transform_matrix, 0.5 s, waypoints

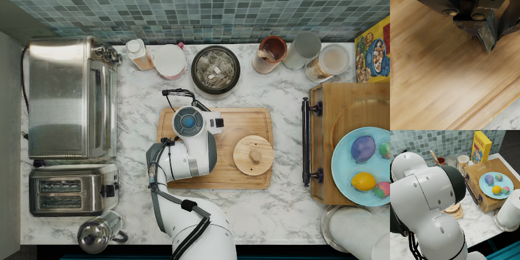R 552 66 39, 0 0 -100, 65 76 0, 20. Camera 507 22 1051, 4 4 -100, -1 -100 -4
matrix: -0.764 0.646 0.003 0.552 0.646 0.764 -0.002 0.066 -0.003 0.001 -1.000 0.039; gripper: 0.020

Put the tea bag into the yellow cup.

matrix: -0.763 0.646 0.003 0.538 0.646 0.763 -0.001 0.069 -0.003 0.001 -1.000 0.150; gripper: 0.000
